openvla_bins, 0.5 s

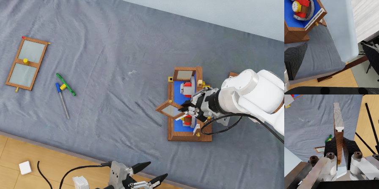R 109 39 1178, -53 13 84, -37 86 -37, 10. L 43 209 1185, 82 -38 43, 54 27 -80, 82. Camera 1417, 0 -32 -95

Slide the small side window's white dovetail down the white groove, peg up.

143 139 118 128 150 77 0 132 97 147 160 129 125 215
